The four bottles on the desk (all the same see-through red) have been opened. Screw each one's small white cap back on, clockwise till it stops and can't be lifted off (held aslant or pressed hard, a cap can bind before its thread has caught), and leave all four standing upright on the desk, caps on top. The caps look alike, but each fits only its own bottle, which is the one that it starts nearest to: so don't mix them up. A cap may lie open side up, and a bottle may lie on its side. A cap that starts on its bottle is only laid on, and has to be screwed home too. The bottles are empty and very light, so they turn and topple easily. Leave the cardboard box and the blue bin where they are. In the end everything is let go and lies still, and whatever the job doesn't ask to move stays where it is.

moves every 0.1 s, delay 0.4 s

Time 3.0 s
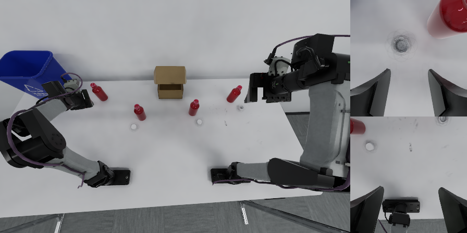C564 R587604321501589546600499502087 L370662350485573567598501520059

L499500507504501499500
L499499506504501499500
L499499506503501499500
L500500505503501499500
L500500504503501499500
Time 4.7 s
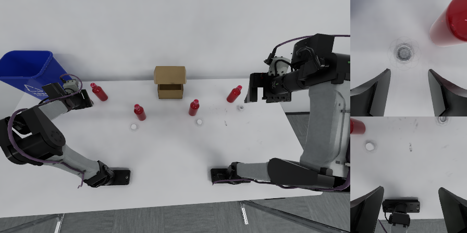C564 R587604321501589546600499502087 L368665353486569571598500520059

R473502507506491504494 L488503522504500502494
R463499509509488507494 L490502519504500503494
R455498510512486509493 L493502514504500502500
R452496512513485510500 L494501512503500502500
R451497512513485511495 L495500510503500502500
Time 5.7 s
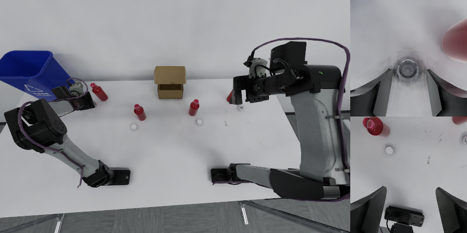C564 R569608325483584552597505524077 L364677359486569571598499520053

R449492510514484514494 L500502501499500500488
R449493510514484514500 L500502500499500500488
R448492508514484514494 L500502500499500500488
R448491507514484515500 L501502499498500500488
R448489506514484515494 L501502499498500500488
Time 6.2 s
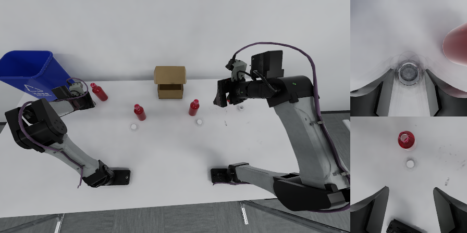C564 R551611327463575554589512543070 L364677360486568572598499520046

R448488505514484515500 L500502497498500500488
R448487504515484515494 L500502497498500500494
R448487503515483516500 L500502497498500500494
R449487502515484516494 L501497496498500500494
R450486501515483516500 L502492494498500500504
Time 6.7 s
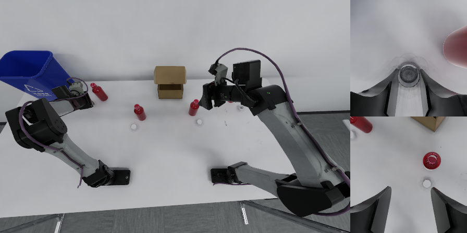C564 R534616329444565552577517561062 L363677360486568572598499520031

R450486500515483516494 L510482487499499496500
R450488500515483516500 L518472480500499493500
R463489501511488512500 L518472482501499493500
R468491501509489511500 L525467482504500490500
R471490500509490511500 L531465483507501488500
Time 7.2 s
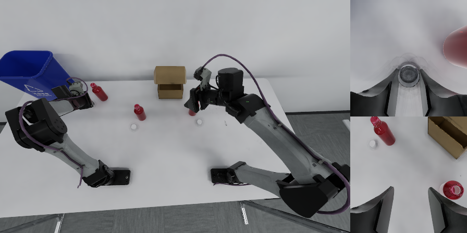C564 R518618328429551547563518576054 L363677360486568572598499520031

R468493498509489511500 L539464479508501484500
R467495496509488511500 L543462480510501483500
R468494496509489511500 L544461483511501482500
R469493495509489511500 L546463484511502482500
R475491496508491509500 L536469489509502485500
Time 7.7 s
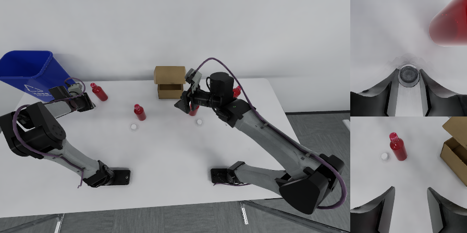C564 R504617328416536541548514586051 L371673353492572569597489522031

R476491496508491509500 L537469490509503485500
R477492495508491510500 L541468490509503484500
R474495494508490510500 L548466486510504483500
R478496494507491508500 L541468490509504486500
R479494494507491509500 L542467492510505486500
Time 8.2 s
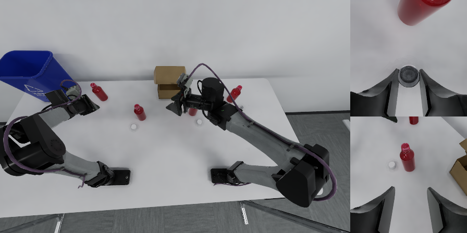C564 R495618326410525535538510592051 L383664346504567574593470522031

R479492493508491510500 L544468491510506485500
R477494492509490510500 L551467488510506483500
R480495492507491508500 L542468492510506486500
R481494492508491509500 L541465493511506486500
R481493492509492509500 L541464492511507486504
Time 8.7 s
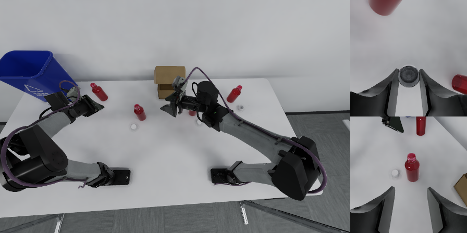C564 R488619325406516529530506595051 L395658342515561578586454520031

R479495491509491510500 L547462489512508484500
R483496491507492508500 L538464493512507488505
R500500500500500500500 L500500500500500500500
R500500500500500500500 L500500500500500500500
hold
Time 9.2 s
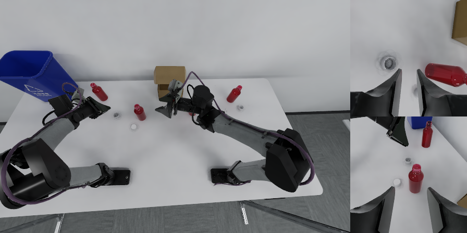C564 R482619324403507523523501597051 L408653338527555579578440516023

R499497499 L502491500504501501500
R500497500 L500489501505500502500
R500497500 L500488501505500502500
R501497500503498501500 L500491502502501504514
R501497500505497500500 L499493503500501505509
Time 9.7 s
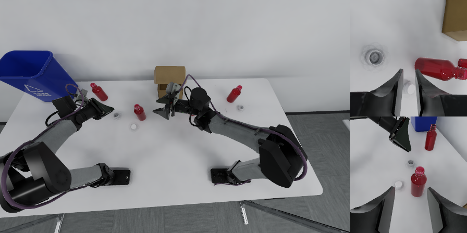C564 R479621323402504520520499598051 L414652336534554577573433515019

R501498500509493500500 L498496505495503509513
R501498499514490500500 L499500507490505512507
R503499501518486500500 L500506506485507515515
R503499502521484500500 L499512501480507516511
R503498501523483501500 L498513495478507516516
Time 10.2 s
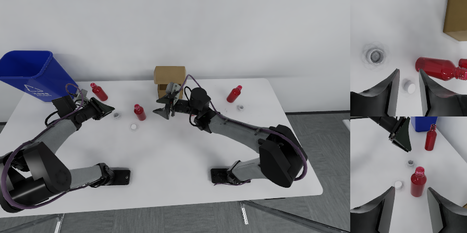C564 R479621323402504519519498598051 L414652336533556576573434517031

R502494500525482502500 L497512492476507516510
R502491500526481504500 L497511489476508516508
R503490500527481505500 L498511487475508517500
R504493500527481505500 L497511485475509517500
R506494499526481505500 L497511485474509516500
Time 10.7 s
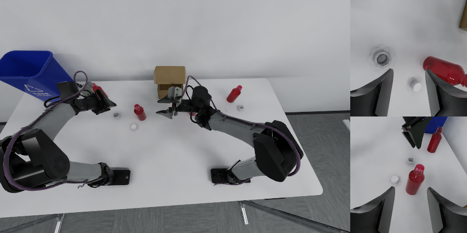C564 R481624323400504506505481598051 L413652341528573562584450521053

R507495500526481506500 L495513485474509516500
R509497500526481506500 L495516485474509516500
R508498499523483506500 L496516484477508514500
R507498498519486505500 L496513484480507512500
R505497498515488505500 L495510485483506510500
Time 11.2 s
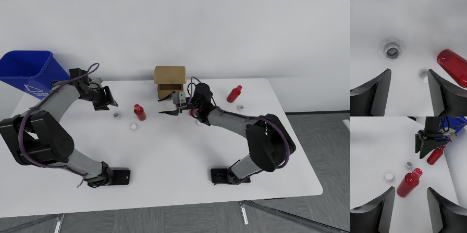C564 R483625324401501487488456589051 L413655342519591537593471524058

R505498500513489504500 L495507488486505509500
R505499502511491503500 L497508489488505508500
R505500502510492503500 L498508489488506507500
R504500502507494502500 L499506490490505506500
R502501502504495501500 L499503491493504504500
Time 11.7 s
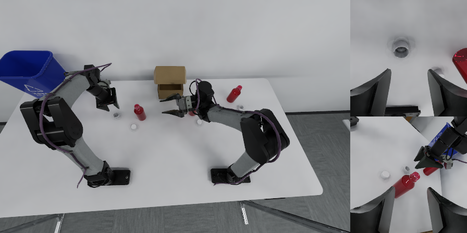C564 R486626324404500472478438575051 L412661342509599514597488521058

R501499503503497501500 L499500490494503503500
R501499503502498501500 L499498491495503503500
R501500504 L500498492496503502500
R501501504 L500499492496503502500
R500501503 L501500493497502502500
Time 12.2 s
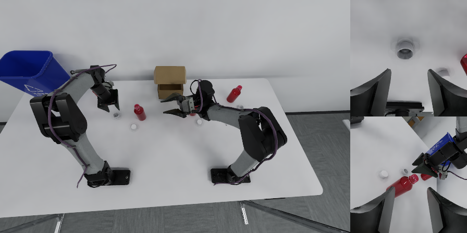C564 R487626324406500466475431568051 L412664341504600506598495519058

L500500495498502501500
L500501497
hold
hold
hold
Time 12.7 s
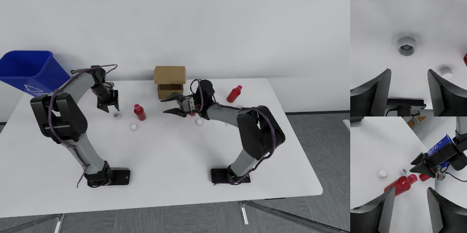C564 R488626324407499464475429566051 L412663340503600503598497517058

L500504499499499500500
L499507498
L499515497498498500500
L499523496497497500500
L498530495497496500500
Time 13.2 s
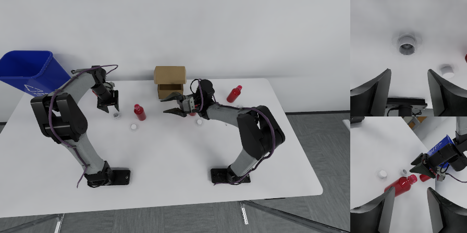C564 R487626324407499464475429566051 L412663339502600502599497516058

L498532499498496501500
L497529504501496501496
L497526507503496501500
L498522508504496501500
L498520508504496501500
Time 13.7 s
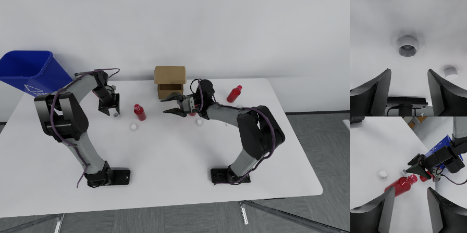C564 R487626324407499464475429566051 L412668336503600496599498516058

L498517508504496501500
L498515507504496500500
L499511506503496500500
L499509506503496500500
L499507506503496500494
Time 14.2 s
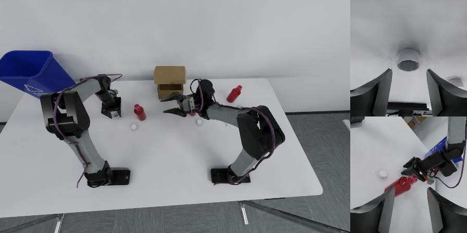C564 R487626324407499464475429566051 L411675336502600495599499517054

L499507506503496500494
L499507505503496500488
L499506505503496500488
L499506504502497500488
L499503503502498500488
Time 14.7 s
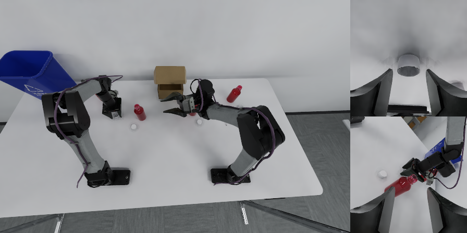C564 R487626324407499464475429566051 L411677336502600496599499517050

L500502502501499500488
L500501500500500500488
L500500500500500500488
L500500500500500500494
L500500500500500500494
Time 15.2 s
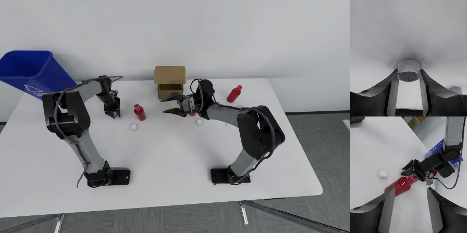C564 R487626324407499464475429566051 L411679337501600498598499519031

L500496499500500500494
L500491498500500500504
L506478493502500497500
L511465489503501495500
L519455483506501491500
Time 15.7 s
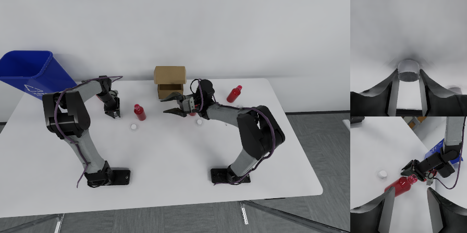C564 R487626324407499464475429566051 L411679337501600498598499519030

L527446482509502488500
L531446479509502486500
L535450477509503484500
L540455474509504482500
L541458473508505481500
L542459474510505481500
L544459475512505480500
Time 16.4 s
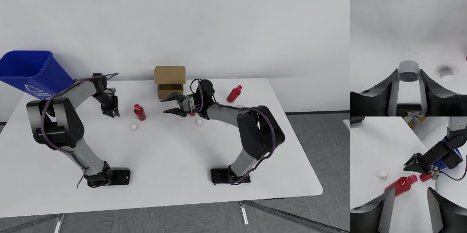C564 R487626324407499464475429566051 L416667333508599507598491519030

L541463477511504481500
L542464481514504480500
L544465482516505478500
L537471486514505481500
L539469490516505480500
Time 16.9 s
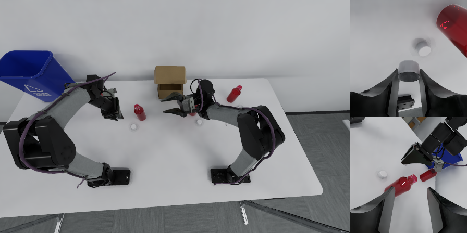C564 R487626324407499464475429566051 L427656323525595517595473514030

L541470493519505478500
L545471492521506476500
L546468495523506474500
L545466504524507473500
L543467508524507473500
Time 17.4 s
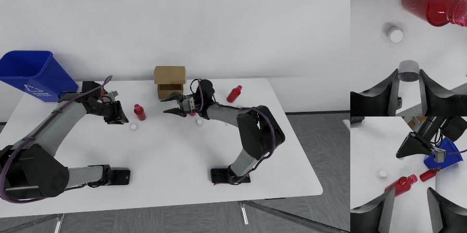C564 R487626324407499464475429566051 L439650315542587527589455508030

L540465512525508473500
L539462513526509474500
L536456515528510474500
L534452515529512475500
R492500497 L531449514530513475500
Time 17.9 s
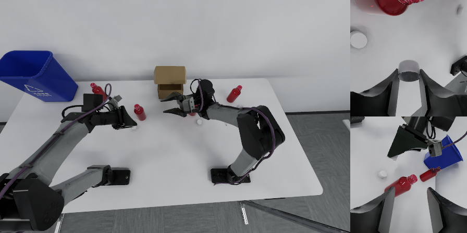C564 R487626324407499464475429566051 L451648312561568540575434496030

R485500495 L529447511530515476500
R480500494 L524451507528515480500
R477501494 L520455504526515484500
R479502496 L516460500523514487500
R483502499499503499500 L514465497520513490500
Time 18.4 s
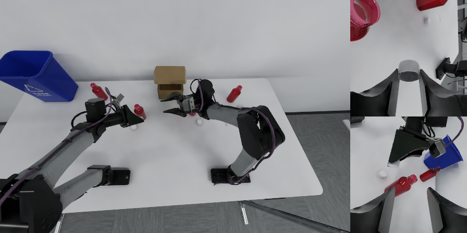C564 R487626324407499464475429566051 L461643316577541548556420478030

R488502501499503499500 L511470496517511492500
R490502501499503499500 L510472494517511493500
R490503501499503499500 L510474493517511493500
R489503500 L510474492518512493500
R490503500 L509475492517511494500
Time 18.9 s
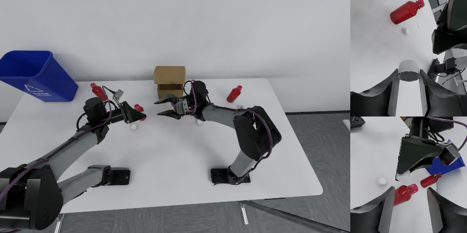C564 R480625320408499462474429565051 L465635319586519547541419458030

R493502501 L508475492517511495500
R496502502 L507476491517511495500
R497501502 L506479491514510497500
R497501502 L505483491511508498500
R497501502 L504484492510506499500
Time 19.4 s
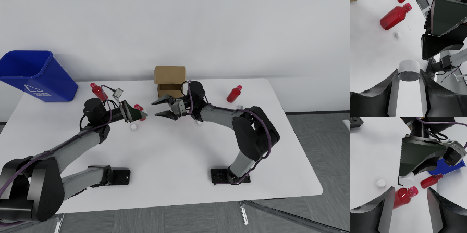C564 R477625320407500462474429565051 L467632319590509543533421448030

R497501501 L504485493509505499500
R498501500 L504486493509505499500
L504487493508505499500
L504488494507504499500
L502490496505503500500
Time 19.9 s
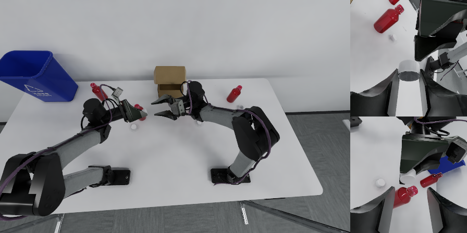C564 R477625320407500464475429566051 L468630319592504539528424442030

L501492498504502500500
L500494499503501500500
L500496501
L500497502
L500497502
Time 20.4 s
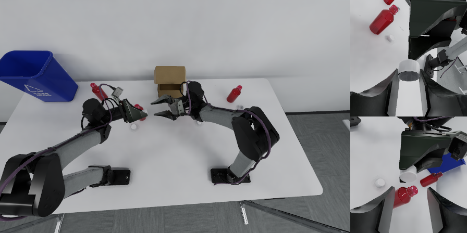C564 R476626320407500464475430566051 L469628317594502535525427437030

L500498502
L500498502
L500498502
L500499502
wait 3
R496500499
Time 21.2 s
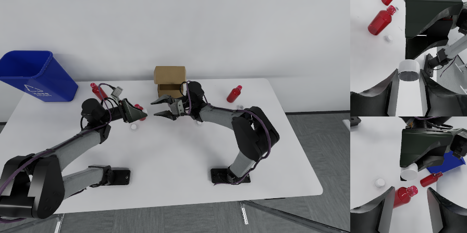C564 R476626320407500464475430566051 L469627317594501535524428435030

R492501498
R486501497
R483500498
R483499500
R486499501
R489500502500503500500
R490500502500503500500
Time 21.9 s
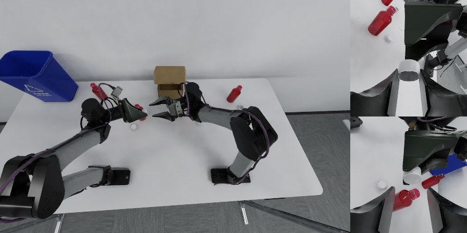C564 R474626319407500463474430566051 L469626317594501535524428435030

R490499502
R492499503
R493499503
R494499502
R495499502
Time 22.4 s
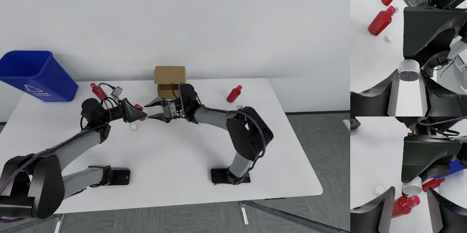C564 R469626317407500463474430566051 L469626317594501535524428435030

R496499502
R498499503
R498499504
R499499503
R499500503
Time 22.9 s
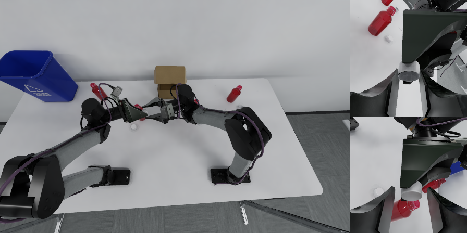C564 R467626316407500464474430566051 L469626317594501535524428435030

hold
hold
R500499501500500500467
R500499500500500500467
R500500500500500500480
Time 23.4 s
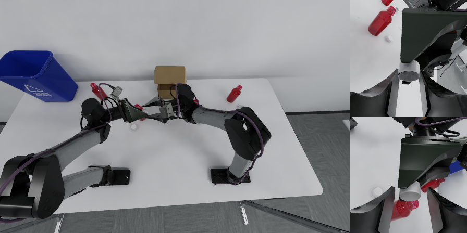C564 R466626317406500465475430566051 L469626317594501535524428435030

R500499500500500501488
R500499500500500501488
R500499500500500501488
hold
hold
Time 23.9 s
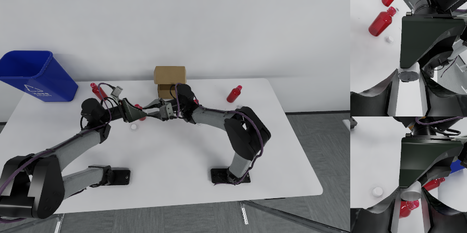C564 R466627317406500465475430567030 L469626317594501535525428435030

hold
hold
hold
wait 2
L500500499499500500526
L500500499499500500526
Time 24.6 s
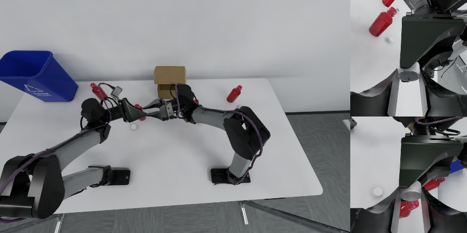C564 R466627317406500465475430567030 L469626318594501535525428435030

L500500499499500500518
R501502499
R501502499
R501502499
R505502500 L495501497
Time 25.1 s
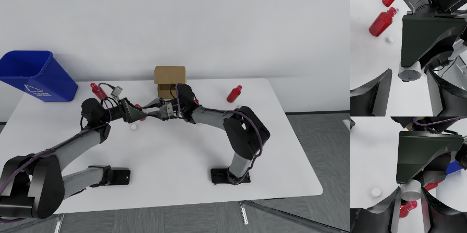C564 R466626318406499465476429566030 L469626317594501535525428435055

R510502502 L489501496
R519503503498501497490 L475502494501498500505
R526503503497501496490 L462504492502497501505
R524500503498501496490 L468505491501497501500
R523493499498502495490 L470510492502496501506
R522490493498502494490 L467515495503494502506
R523492491496503492490 L462518497504492502500
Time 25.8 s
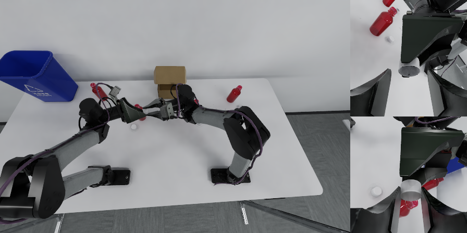C564 R467628318406500466476431568030 L465626318593500537526429435058

R526497493495505490490 L459517502507490504505
R528502495494506488490 L461518504509489505505
R529506494493507487490 L462520506509488505500
R532508493493508485490 L461523508508487506505
R535508492493508485490 L461523509508487507500
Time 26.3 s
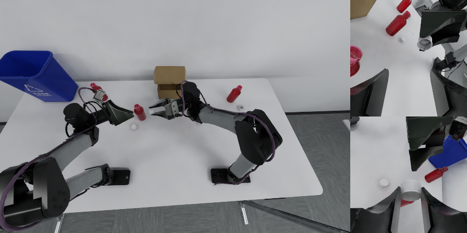C564 R474627319405505470474435572030 L450629318588501547534430437066

R535508491494507485490 L462520509509487507500
R538508490494507485490 L463521510509487508505
R540507488494507484490 L462522511508486508505
R540504488494507485490 L463520512508486509500
R542501487495506485490 L461520514508485510500
